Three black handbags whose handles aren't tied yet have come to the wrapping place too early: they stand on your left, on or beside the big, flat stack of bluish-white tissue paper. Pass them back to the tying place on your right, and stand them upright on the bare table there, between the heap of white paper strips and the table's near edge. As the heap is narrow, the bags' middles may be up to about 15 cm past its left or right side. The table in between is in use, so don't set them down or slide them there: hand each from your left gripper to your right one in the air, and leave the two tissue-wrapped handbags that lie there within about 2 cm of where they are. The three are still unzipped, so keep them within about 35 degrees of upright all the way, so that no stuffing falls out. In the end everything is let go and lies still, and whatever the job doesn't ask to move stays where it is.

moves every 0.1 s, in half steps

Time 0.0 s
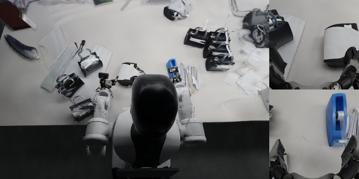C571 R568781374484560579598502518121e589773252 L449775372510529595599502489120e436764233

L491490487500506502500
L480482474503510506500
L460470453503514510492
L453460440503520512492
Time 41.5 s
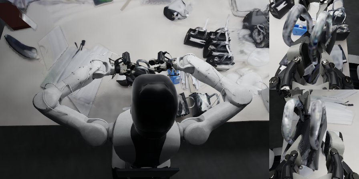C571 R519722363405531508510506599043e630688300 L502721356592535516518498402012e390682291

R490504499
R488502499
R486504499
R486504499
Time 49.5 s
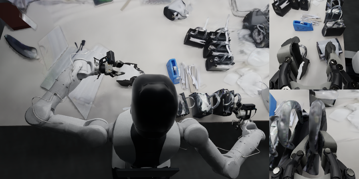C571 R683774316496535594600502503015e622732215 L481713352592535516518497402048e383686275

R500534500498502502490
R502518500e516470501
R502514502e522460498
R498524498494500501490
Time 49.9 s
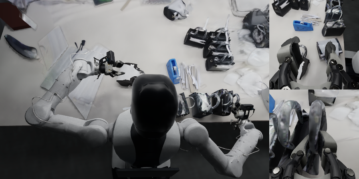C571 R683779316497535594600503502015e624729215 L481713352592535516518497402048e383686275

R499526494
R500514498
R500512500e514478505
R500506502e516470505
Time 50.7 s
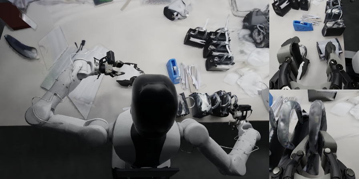C571 R683783316497536593600503502018e627725217 L481713352592535516518497402048e383686275

R500504500500500500528e510482503
R498506496498500500522
R499510494496500500505
R499508494
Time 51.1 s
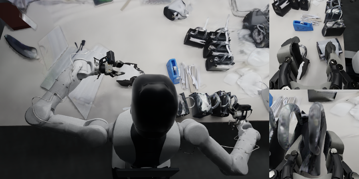C571 R683783316497536593600503502042e628723217 L481713352592535516518497402048e383686275

R500504496
hold
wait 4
R500486482
R501474464
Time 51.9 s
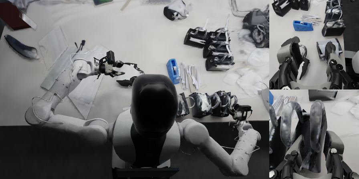C571 R683782313497537593600504502042e627722216 L481713352592535516518497402048e383686275

R506460451
R506450449
R506436451e481458468
R504428455
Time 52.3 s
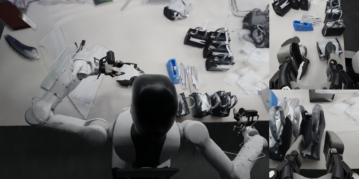C571 R684771304497536593600504502042e623716209 L481713352592535516518497402048e383686275

R503434466
R502444474
R501468486e487494487
R501490494e492508495
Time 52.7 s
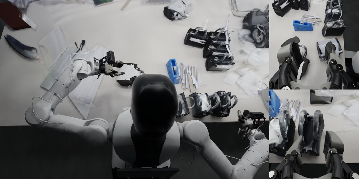C571 R684763299497537593600504502042e621711206 L481713352592535516518497402048e383686275

R502496502
R502496502
R502496502
R500496502
hold
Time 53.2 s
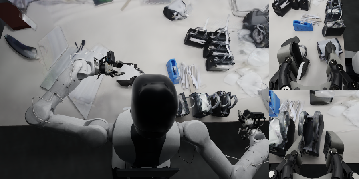C571 R684763299497537593600503502042e621711206 L481713352592535516518497402048e383686275

hold
hold
hold
hold
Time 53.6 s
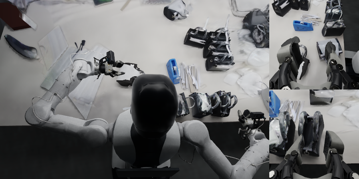C571 R684762299497537593600503502042e621711206 L481713352592535516518497402048e383686275

hold
hold
hold
hold
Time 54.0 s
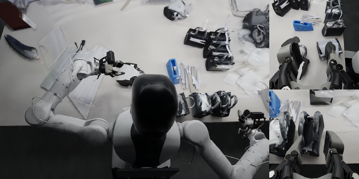C571 R684762299497537593600503502042e621711206 L481713352592535516518497402048e383686275

hold
hold
hold
hold
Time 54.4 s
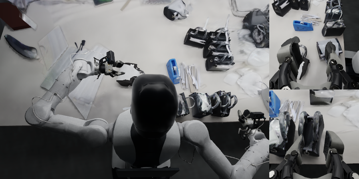C571 R684762299497537593600503502042e621711206 L481713352592535516518497402048e383686275

done
